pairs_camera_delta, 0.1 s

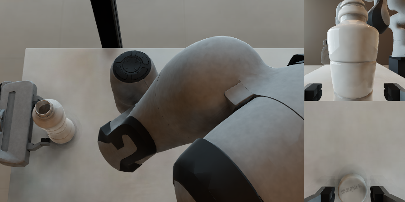R -35 38 936, 0 35 94, 0 -94 35, 43. L -242 50 882, 100 0 1, 0 94 -35, 77. Camera 915, 0 -35 -94

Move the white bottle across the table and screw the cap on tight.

R: position x=+0 y=-5 z=-17 rotation rx=-0.1 ry=+0.1 rz=+0.1 grip=+19 | L: position x=-7 y=-1 z=-2 rotation rx=-0.1 ry=+0.2 rz=+0.3 grip=+1
